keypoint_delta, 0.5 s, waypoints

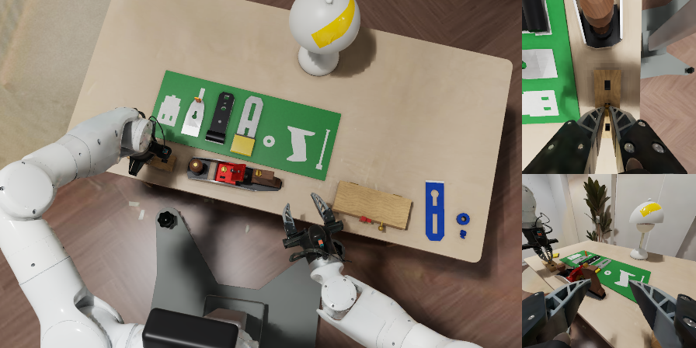R 89 1262 194, -30 31 90, 95 0 32, 66. L -311 1370 342, -1 100 1, -31 1 -95, 4. Camera 1413, -1 98 21, 100 1 0

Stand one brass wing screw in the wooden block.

R500500500495500498504500501 L500506500501499505498499496
